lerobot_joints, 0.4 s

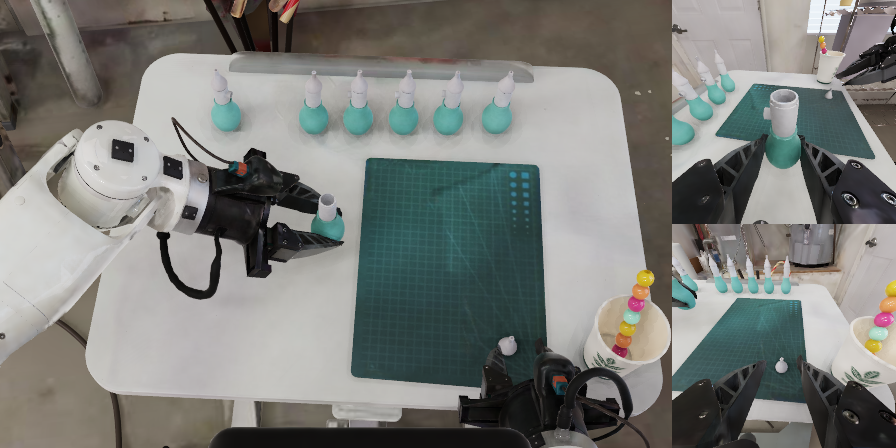R joints -109 -26 42 -142 50 3 -65, 303 -164 53, 83 3 -56, 2 -100 -2, 37. L joints 56 -49 -43 -83 -25 11 -58, 436 42 65, 9 -84 -54, -100 -10 -1, 38. Camera 0 0 855, 49 4 -87, 3 -100 -2
{"right_j1.pos": -108.8, "right_j2.pos": -25.5, "right_j3.pos": 42.4, "right_j4.pos": -141.6, "right_j5.pos": 50.5, "right_j6.pos": 3.4, "right_j7.pos": -64.8, "right_grip.pos": 44, "left_j1.pos": 56.3, "left_j2.pos": -49.0, "left_j3.pos": -43.0, "left_j4.pos": -83.4, "left_j5.pos": -25.1, "left_j6.pos": 11.3, "left_j7.pos": -57.7, "left_grip.pos": 44}

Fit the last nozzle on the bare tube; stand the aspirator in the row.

{"right_j1.pos": -107.3, "right_j2.pos": -28.6, "right_j3.pos": 42.0, "right_j4.pos": -136.5, "right_j5.pos": 50.0, "right_j6.pos": 3.2, "right_j7.pos": -61.7, "right_grip.pos": 45, "left_j1.pos": 56.3, "left_j2.pos": -49.0, "left_j3.pos": -43.0, "left_j4.pos": -83.3, "left_j5.pos": -25.1, "left_j6.pos": 11.4, "left_j7.pos": -57.6, "left_grip.pos": 0}
